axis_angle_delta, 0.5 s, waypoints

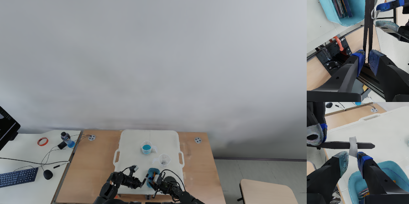R 233 15 163, 43 84 -33, 89 -46 0, 11. L 199 62 167, 2 -71 -71, -34 -67 66, 7. Camera -88 14 1238, 70 -1 -72, 1 -100 3

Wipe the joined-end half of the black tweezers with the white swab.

right position: 3.5 -1.9 0.0; rotation: -0.52 -0.29 -0.80 1.3; gripper: 0.0
left rotation: -0.99 -0.08 -0.15 0.3; gripper: 0.0
